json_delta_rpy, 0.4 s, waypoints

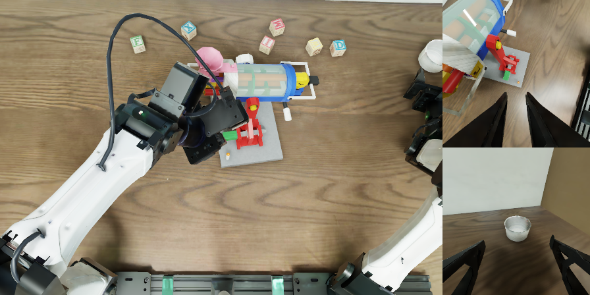R 484 -530 78, 93 -32 -18, -32 -95 7, 100. L 291 15 172, 22 -51 -83, -91 -42 1, 30. Camera 40 33 856, 32 -3 -95, 0 -100 4

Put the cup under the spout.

{"right": {"position": {"x": 17.3, "y": -4.1, "z": -23.5}, "rotation": {"roll": 3.8, "pitch": -0.7, "yaw": -0.9}, "grip": 1.00}, "left": {"position": {"x": -15.7, "y": -5.9, "z": -76.0}, "rotation": {"roll": 3.2, "pitch": 1.0, "yaw": 15.9}, "grip": 0.29}}
